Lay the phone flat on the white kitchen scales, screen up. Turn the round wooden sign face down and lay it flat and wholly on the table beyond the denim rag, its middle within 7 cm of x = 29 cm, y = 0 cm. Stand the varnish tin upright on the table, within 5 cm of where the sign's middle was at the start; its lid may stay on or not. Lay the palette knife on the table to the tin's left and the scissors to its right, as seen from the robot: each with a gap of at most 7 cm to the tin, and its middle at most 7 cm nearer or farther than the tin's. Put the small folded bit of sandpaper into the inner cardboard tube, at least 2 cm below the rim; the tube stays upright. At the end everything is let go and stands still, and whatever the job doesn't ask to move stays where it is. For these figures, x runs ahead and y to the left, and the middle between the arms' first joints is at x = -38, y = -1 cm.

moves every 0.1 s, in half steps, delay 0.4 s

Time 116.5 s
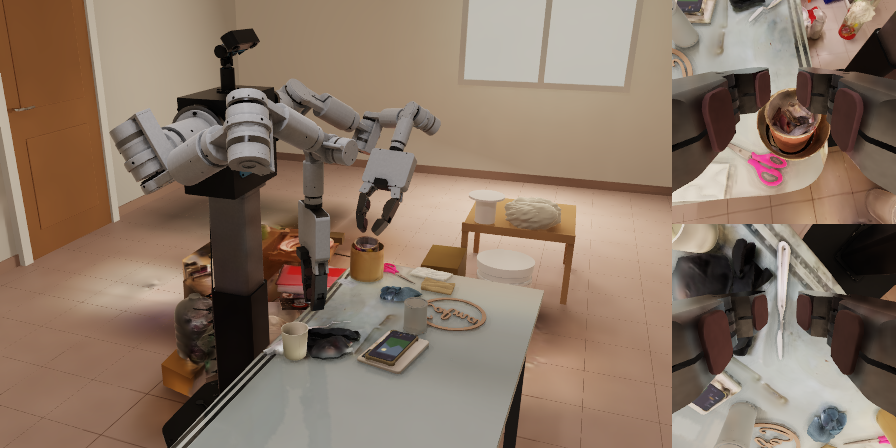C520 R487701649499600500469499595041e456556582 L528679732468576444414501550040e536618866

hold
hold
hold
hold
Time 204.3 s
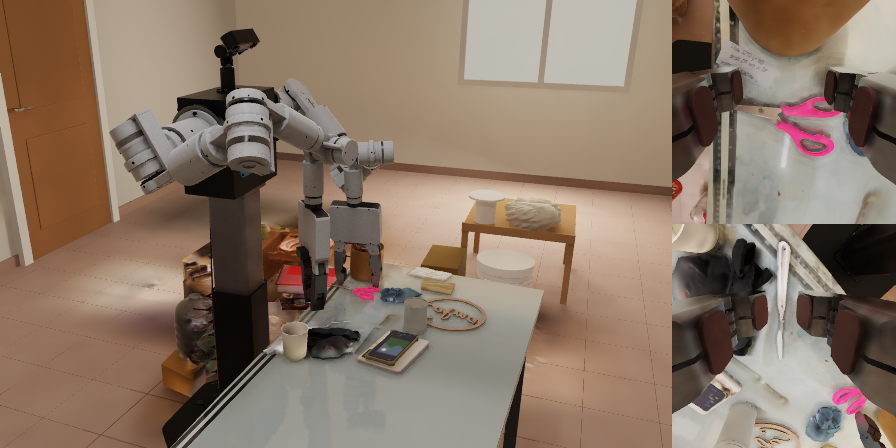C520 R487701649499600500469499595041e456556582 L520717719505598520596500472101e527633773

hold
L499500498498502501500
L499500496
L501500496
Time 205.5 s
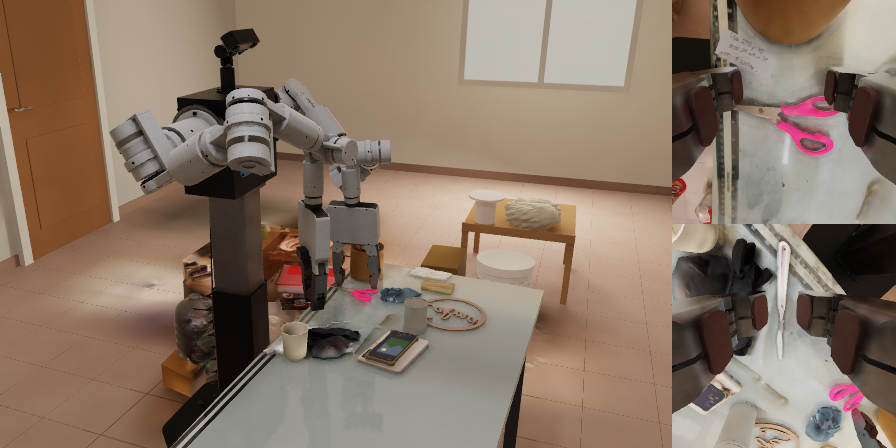C520 R487701649499600500469499595041e456556582 L519717716506598517595499470101e526633772

L499500496
L499500496
L499500496498500501500
L498500494
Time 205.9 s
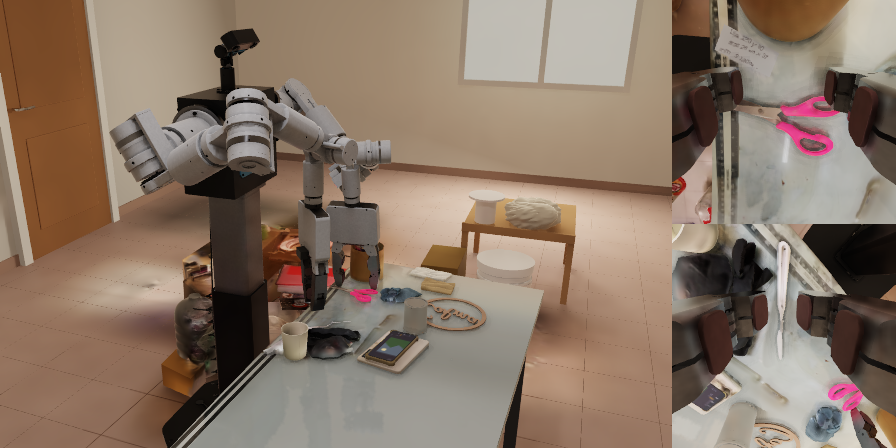C520 R487701649499600500469499595041e456556582 L519717715506598516595499470101e526633772

L498500494
L496500495
L497500497498500501500
L499500496
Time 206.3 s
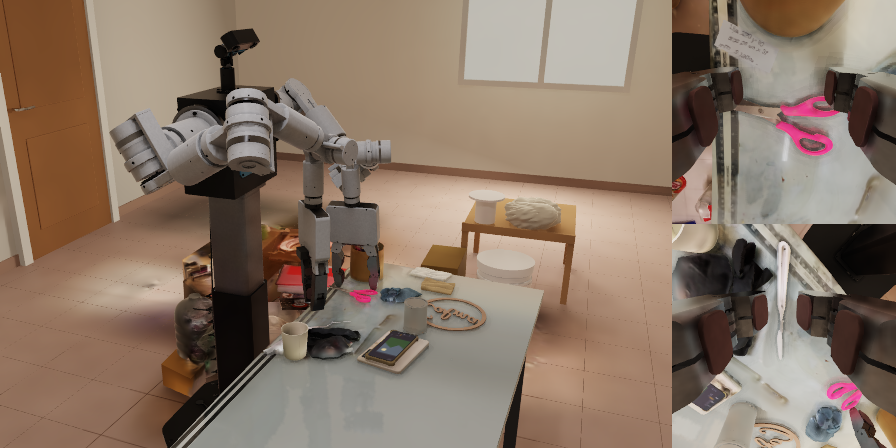C520 R487701649499600500469499595041e456556582 L519717714505599516595499470101e526633772

L499502496
L498500494
L500500500
L500500500
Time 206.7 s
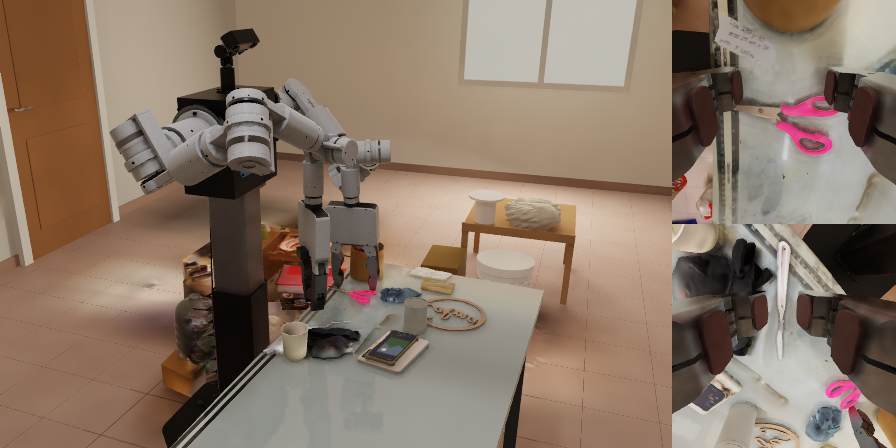C520 R487701649499600500469499595041e456556582 L518717713505599515595499470101e526634772

hold
hold
hold
L503500501500500500467
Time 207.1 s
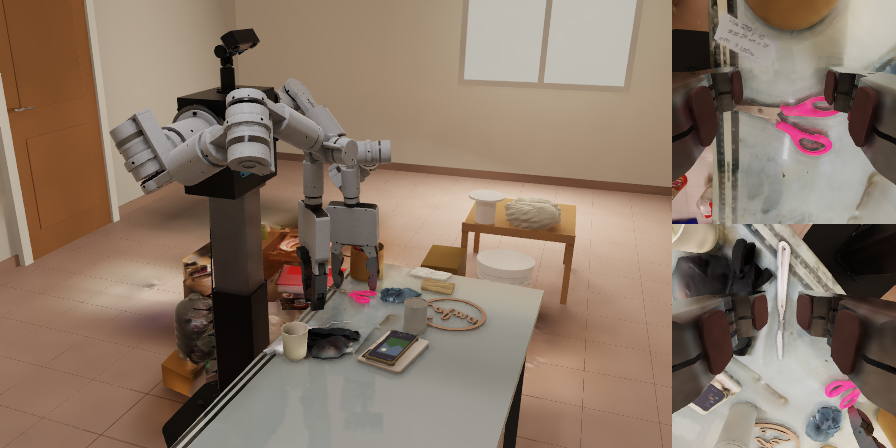C520 R487701649499600500469499595041e456556582 L518717713505599515595500470101e526633772

L503500501500500500467
L503500501
L505498502
L506498504
L505500502
hold
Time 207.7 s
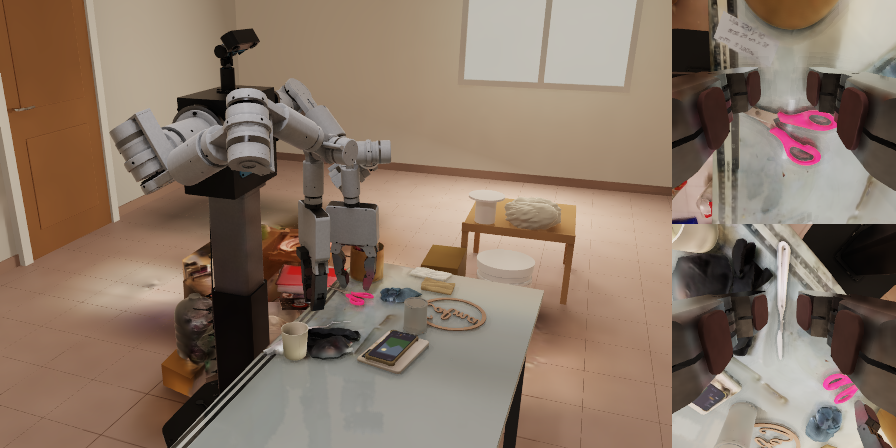C520 R487701649499600500469499595041e456556582 L518717713505599515595500470064e526634772

L503500501500498500500
L504500499500494500500
L505500496500494500500
L503502497500494500500
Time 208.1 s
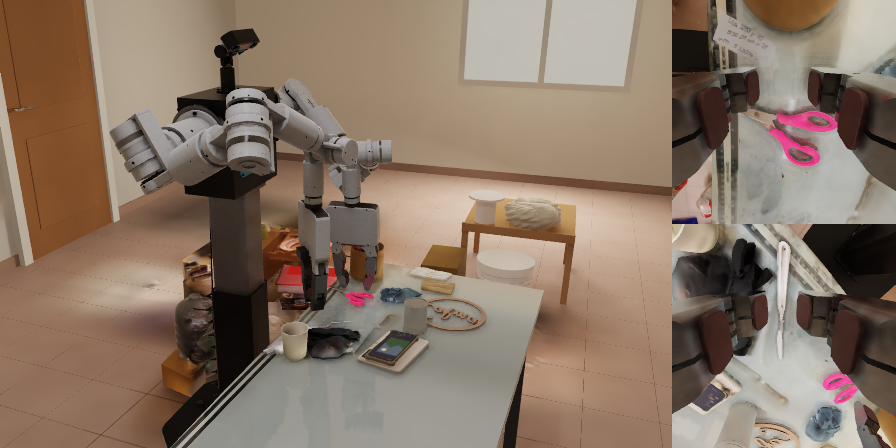C520 R487701649499600500469499595041e456556582 L518717713505599514595500470064e526634772

L504502499500492500500
L506500498500492500500
L505500496500494500500
L503500497500494500500
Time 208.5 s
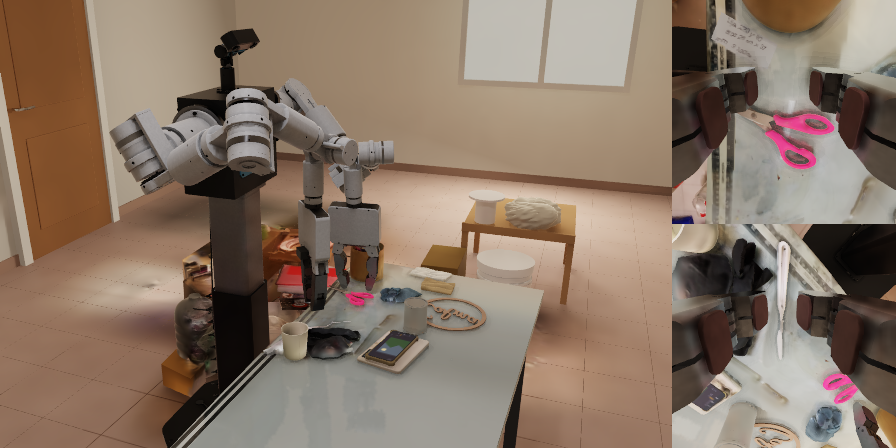C520 R487701649499600500469499595041e456556582 L519718713504599515596500474068e526634772

L504500499500494500500
L504502499500494500500
L505502496500492500500
Le506486498
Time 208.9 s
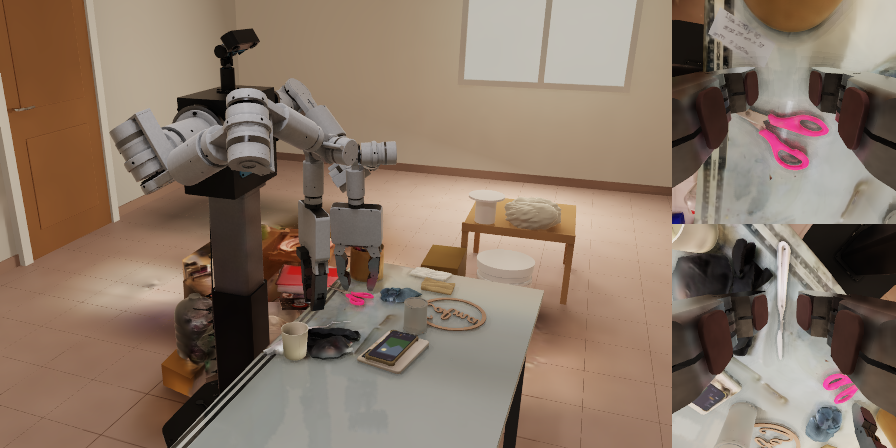C520 R487701649499600500469499595041e456556582 L520718713503599515598500479068e526633772

L499500498e506488500
L502500499
L501500496
L499500496
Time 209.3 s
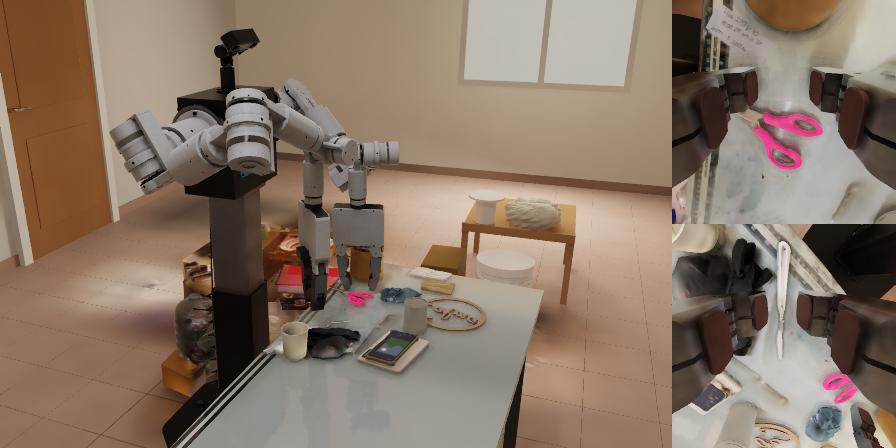C520 R487701649499600500469499595041e456556582 L521718712503599515599500483068e526633772

L499500496
L499500496498498501500
L499500496
L499500496
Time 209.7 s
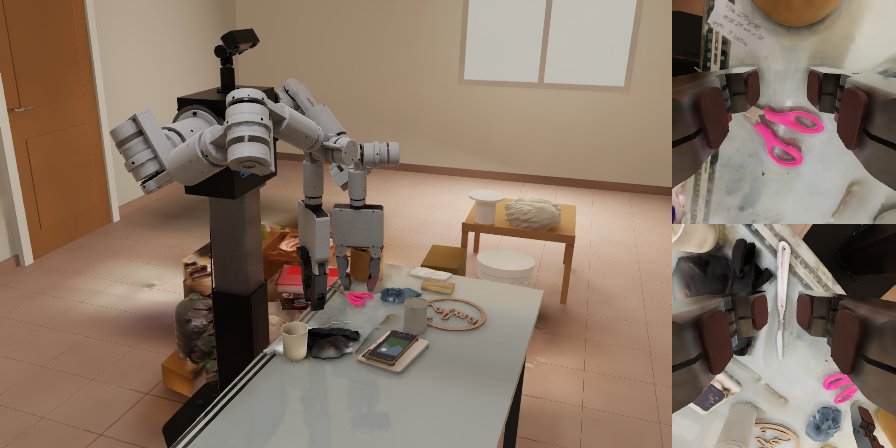C520 R487701649499600500469499595041e456556582 L521718711502599515599500484065e526632771

L499500496
L499500496
L499500496
L499500496498498501500
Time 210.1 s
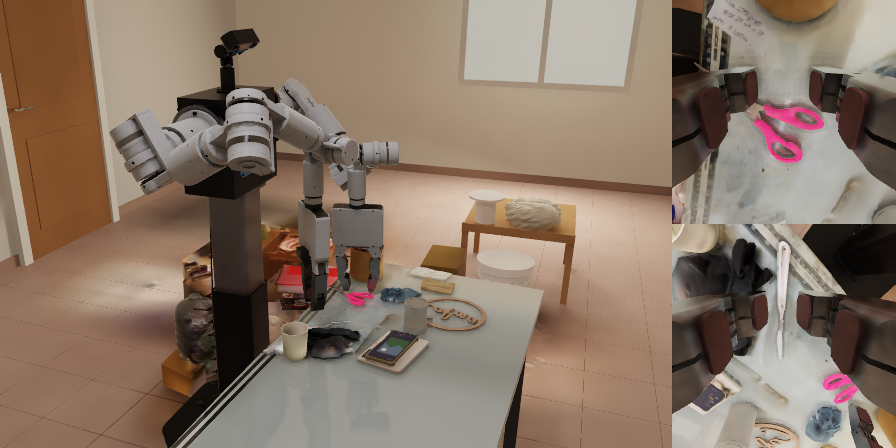C520 R487701649499600500469499595041e456556582 L520718710503599514599500484068e526631771

L501500496
L501500496
L499500496
L499500496498500501500
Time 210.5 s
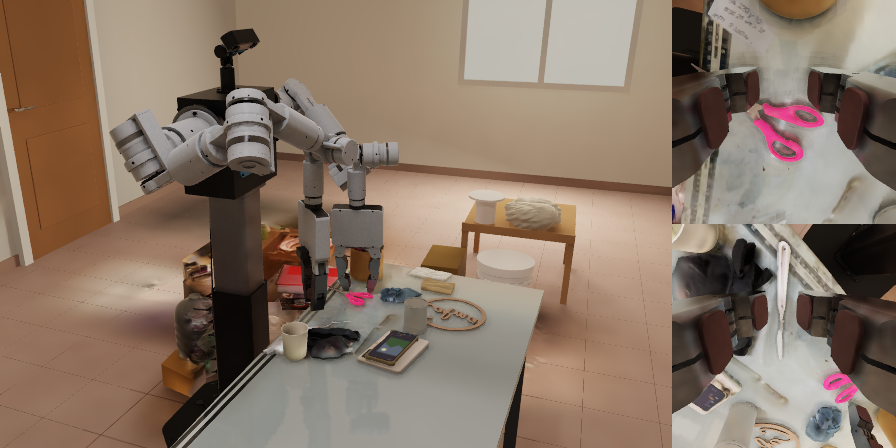C520 R487701649499600500469499595041e456556582 L520718710502599514599500484066e526631771

L499500496
L499500496
L499500496
L499500496498498501500
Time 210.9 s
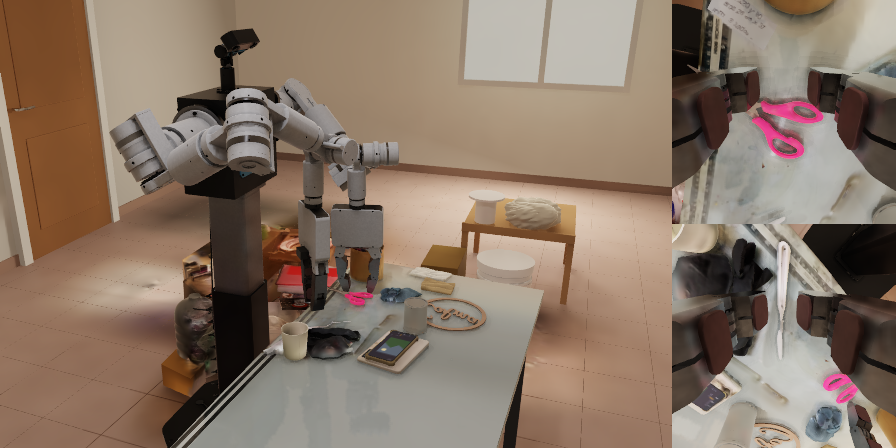C520 R487701649499600500469499595041e456556582 L520718709502599513599500485064e526631770

L499500496
L499502496
L499500496
L499500496
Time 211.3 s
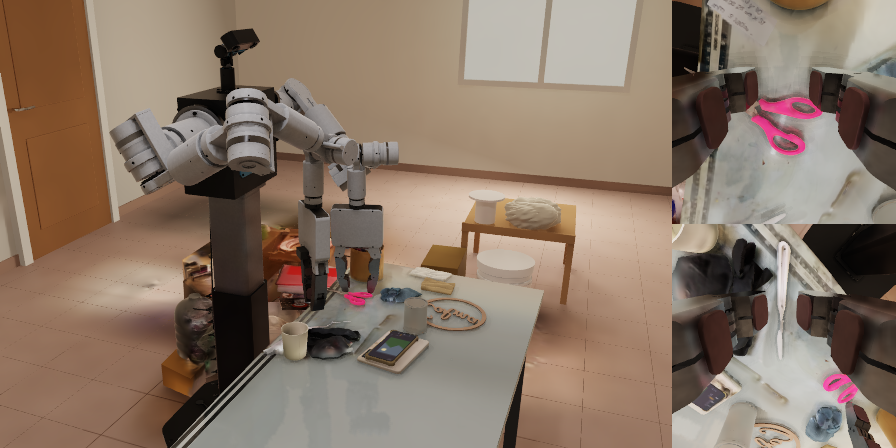C520 R487701649499600500469499595041e456556582 L520718708502599513599500485068e526631770

L499500496497498499500
L499500496
L499502496
L499500496
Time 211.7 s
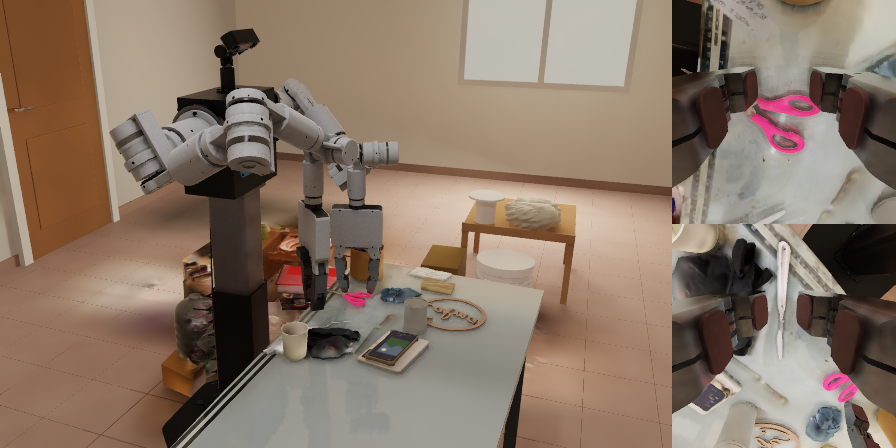C520 R487701649499600500469499595041e456556582 L519718707502599512599500486068e525631770

L499500496
L501500496498498501500
L499500496
L499500496
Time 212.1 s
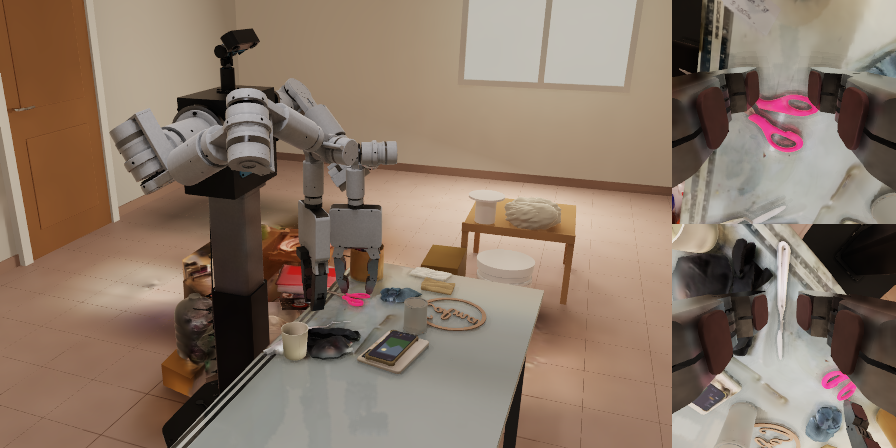C520 R487701649499600500469499595041e456556582 L519718706502599511599500486067e525632770

L499500496
L501500497
L501500496498498501500
L498500494
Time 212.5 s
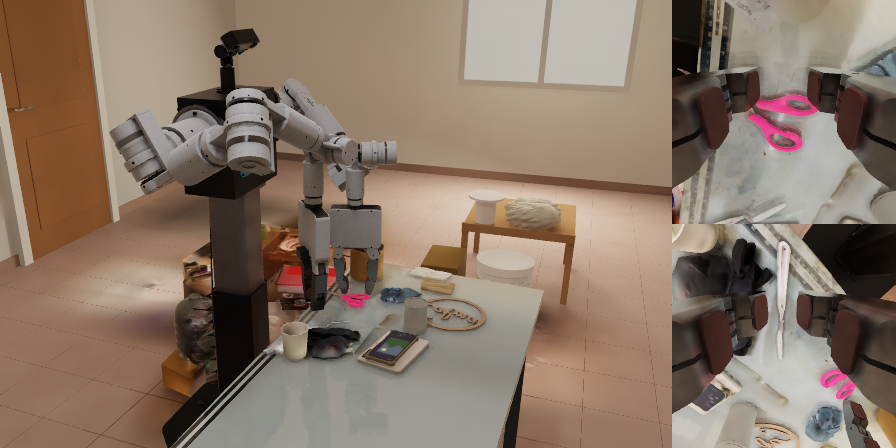C520 R487701649499600500469499595041e456556582 L518718705502599510599500487064e525632770

L499500496e504492501
L499500496e504490501
L501500497500498500500
L499500496
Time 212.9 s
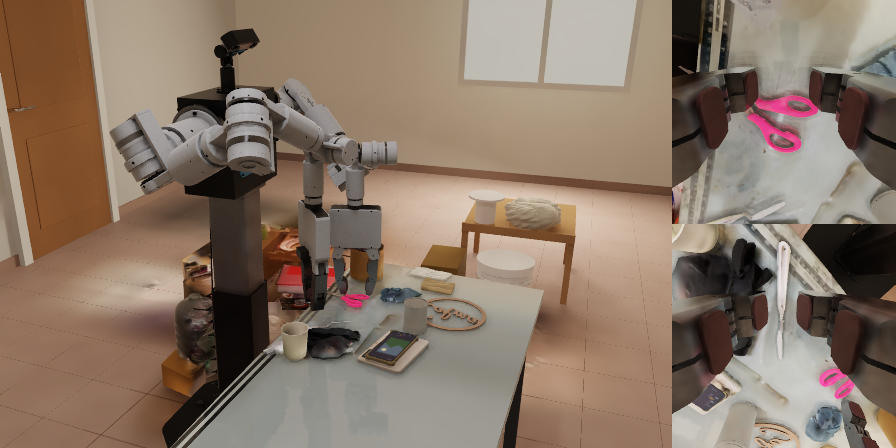C520 R487701649499600500469499595041e456556582 L518718704502600509599500487066e525632770

L499500496
L499500496
L499500496498498501500
L499500496
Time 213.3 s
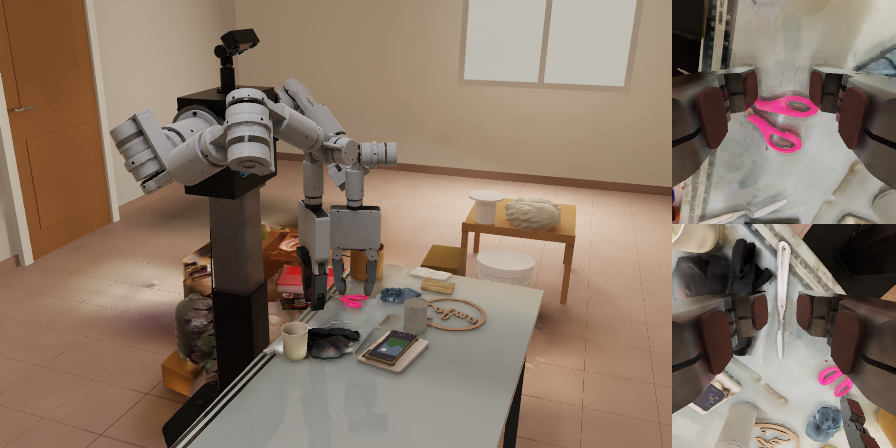C520 R487701649499600500469499595041e456556582 L517718703501600509599500488069e525631769

hold
L499500496
L501500496499498498500
L501500496
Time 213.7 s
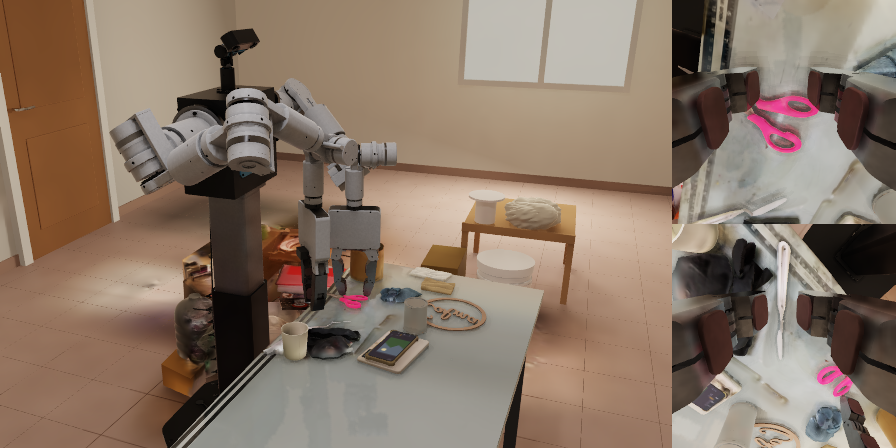C520 R487701649499600500469499595041e456556582 L517718702501600509599500489066e525631769

L499500496498498501500
L499500496
L499500496
L499500496500498500500
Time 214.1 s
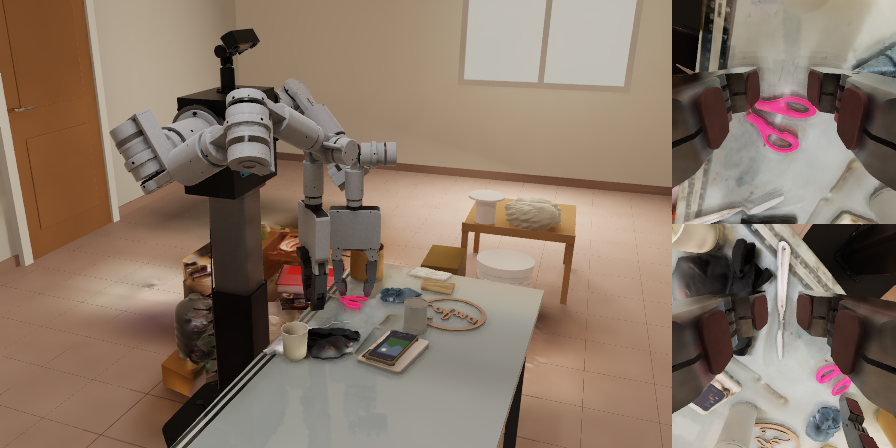C520 R487701649499600500469499595041e456556582 L517718701501600508600500490064e525631769

L499500496
L499500496500498500500
L499500496
L499500496498498501500
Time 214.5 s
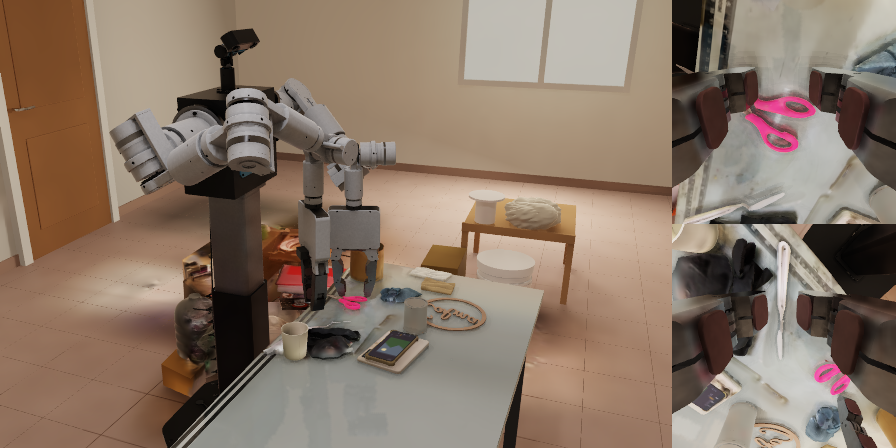C520 R487701649499600500469499595041e456556582 L517718701501600507600500491066e525631769

L498500494
L499502496500498500500
L499500496
L501500496498498501500
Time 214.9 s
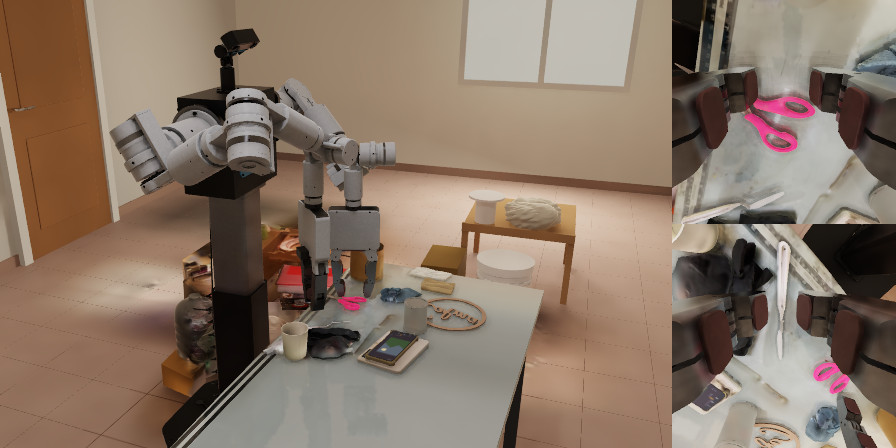C520 R487701649499600500469499595041e456556582 L516718700501600507600500492069e524631768

L501500496
L499500496500498500500
L498500494
L499500496500498500500
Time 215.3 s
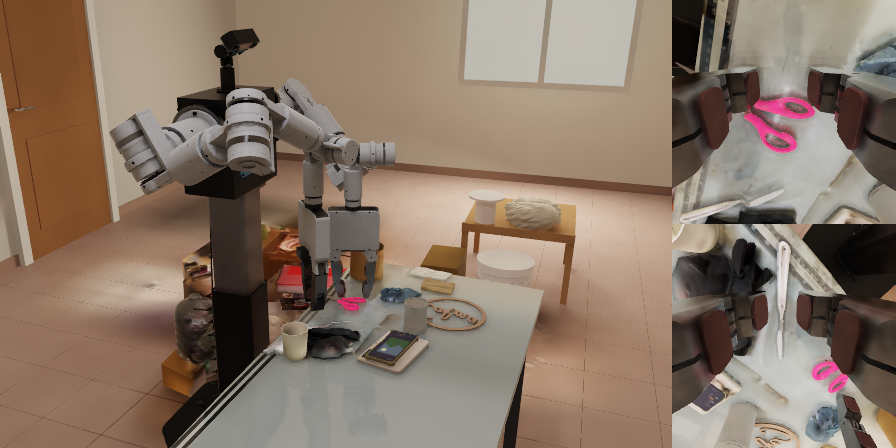C520 R487701649499600500469499595041e456556582 L516718699501600506600500493066e524631768

L499500496
L499500496498496501500
L499500496
Le507492502
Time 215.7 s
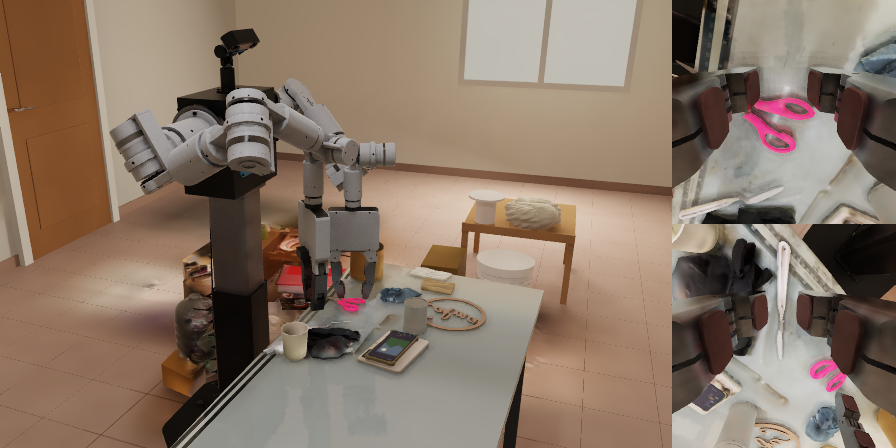C520 R487701649499600500469499595041e456556582 L515718698501600506600500494064e524631768

L499500498e506490500
L501500497
L501500496499498498500
L499500496
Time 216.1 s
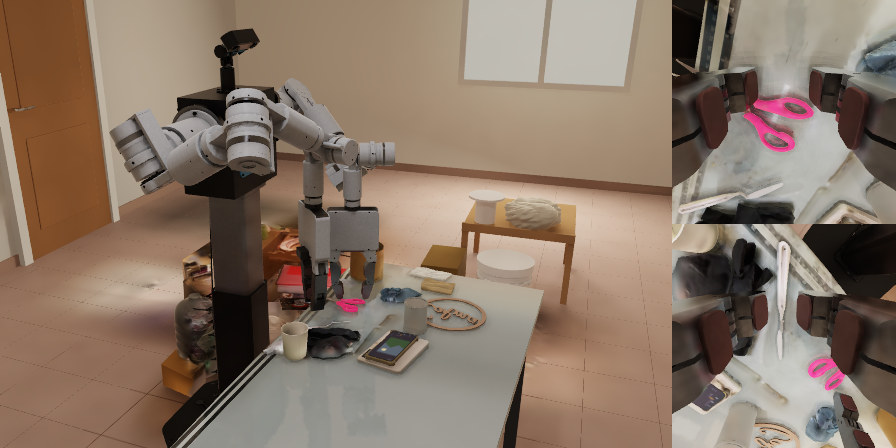C520 R487701649499600500469499595041e456556582 L514718696500600505600500496066e523631767

L499500496500498500500
L499500496
L499500496500496500500
L499500496
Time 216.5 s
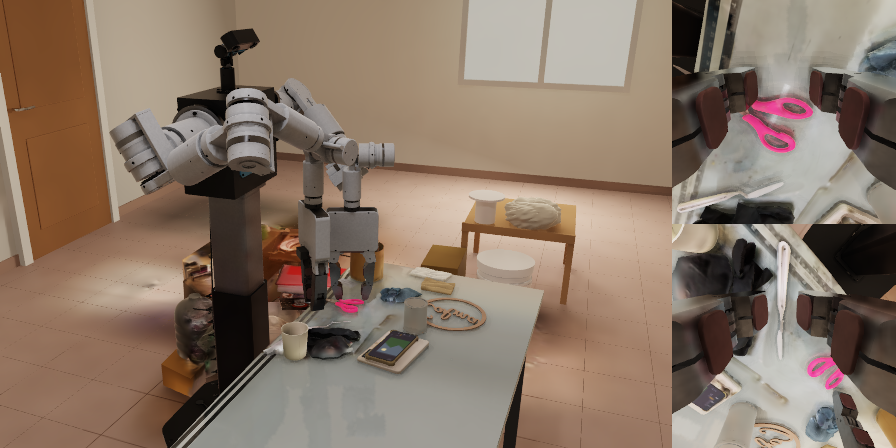C520 R487701649499600500469499595041e456556582 L514718696500600505600500497068e524630767

L499500496
L499500496
L499500496500498500500
L499500496
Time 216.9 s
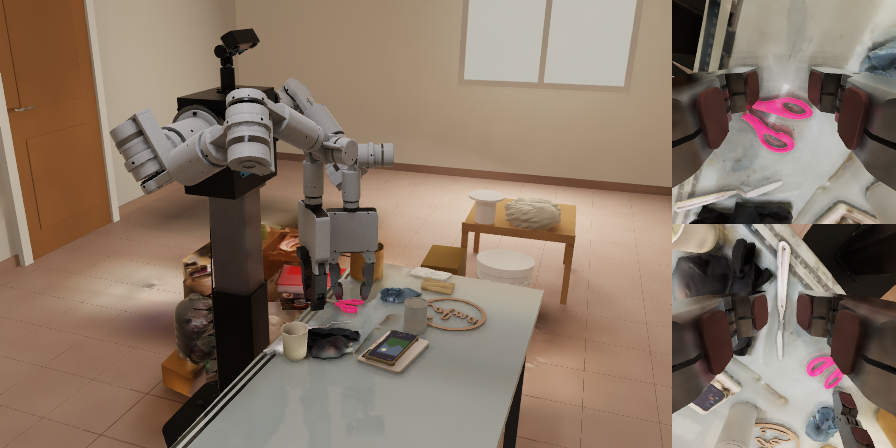C520 R487701649499600500469499595041e456556582 L514718695500600505600500499067e523630766

L499500496498496501500
L499500496
L501502496
L501502496
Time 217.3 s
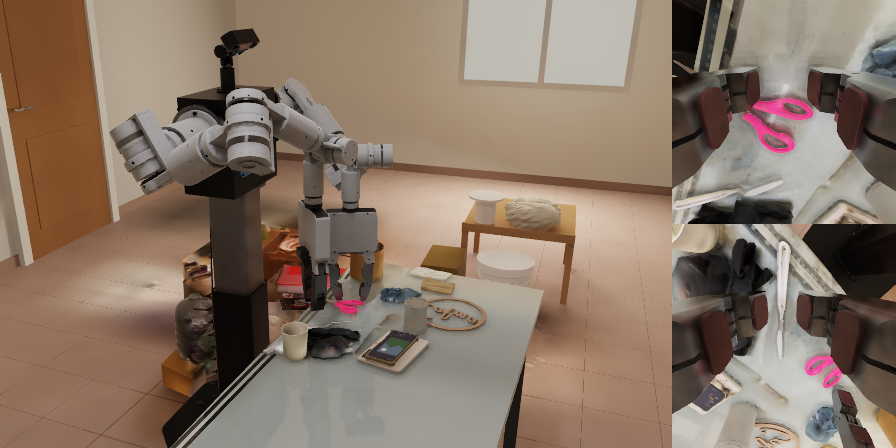C520 R487701649499600500469499595041e456556582 L514718694500600505600500499064e523630766

L499500496500498500500
L499500496
L499500496500496500500
L499500496
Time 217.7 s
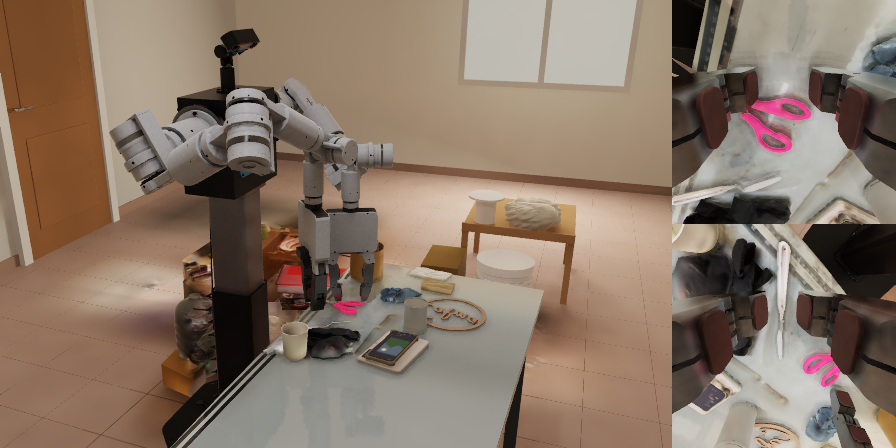C520 R487701649499600500469499595041e456556582 L514718693500600504600500501066e523630766

L498500494
L499500496
L499500496500498500500
hold
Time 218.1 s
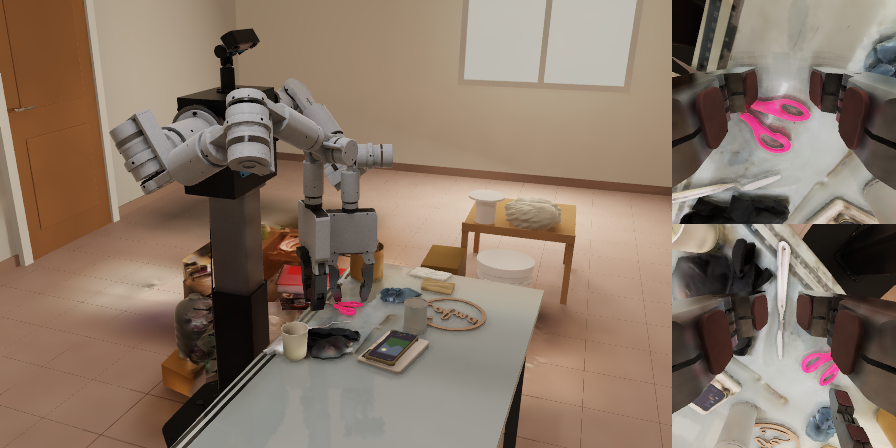C520 R487701649499600500469499595041e456556582 L513718693500600504600500503069e522630765

L501500496500498500500e506490500
L501500496e506490498
L501500497500496500500
L499500496
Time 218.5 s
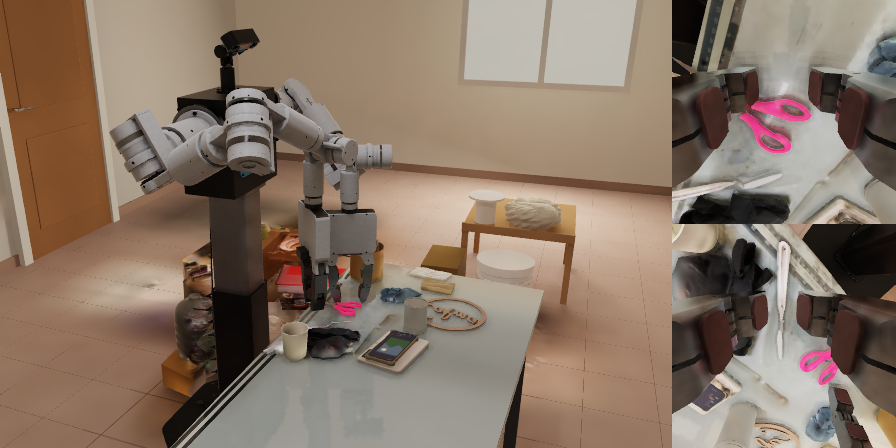C520 R487701649499600500469499595041e456556582 L513719692500600504600500504068e521629764

L499500496
L499500496500498500500
L499500496
L499500496500498500500
